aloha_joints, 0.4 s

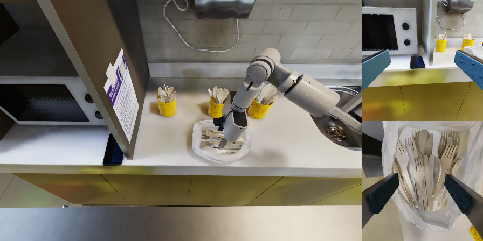R joints -22 79 26 -72 66 97 -32, 440 -166 93, 1 12 -99, 100 -9 0, 69. L joints -29 -65 149 -107 145 76 -119, 159 280 135, 100 -9 1, -9 -100 0, 94. Torso joints 308. Base. Head 0 52. Camera 60 -1 681, 62 0 -78, -1 -100 0
[-0.512, -1.143, 2.600, -1.861, 2.530, 1.325, -2.082, 1.00, -0.378, 1.377, 0.459, -1.252, 1.158, 1.688, -0.556, 0.74, 0.308, 0.000, 0.000, 0.000, 0.000, 0.901]

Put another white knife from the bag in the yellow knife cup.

[-0.512, -1.143, 2.600, -1.861, 2.530, 1.325, -2.082, 1.00, -0.411, 1.311, 0.455, -1.240, 1.171, 1.636, -0.717, 0.24, 0.308, 0.000, 0.000, 0.000, 0.000, 0.900]
